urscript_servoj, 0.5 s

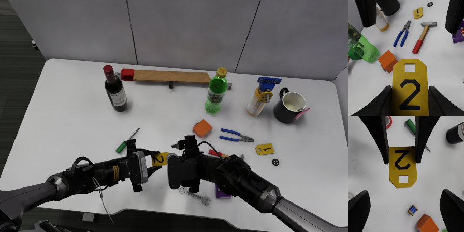R joints 51 89 -57 9 26 -66, 238 12 202, 32 54 -77, 86 17 48, 70. L joints -28 82 -22 52 -33 2, 246 78 155, 46 -72 -51, -86 -23 -45, 37. Camera -4 -7 938, 46 5 -89, 12 -99 0
servoj([0.8973, 1.5461, -0.9939, 0.1646, 0.4611, -1.1491]) # right
rq_move(75) # right
servoj([-0.4825, 1.4289, -0.3771, 0.9135, -0.5784, 0.0339]) # left
rq_move(160) # left

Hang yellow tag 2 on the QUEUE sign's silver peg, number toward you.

servoj([0.9088, 1.5788, -1.0197, 0.1620, 0.4956, -1.1646]) # right
servoj([-0.4926, 1.4455, -0.3803, 0.9177, -0.5951, 0.0444]) # left
rq_move(188) # left
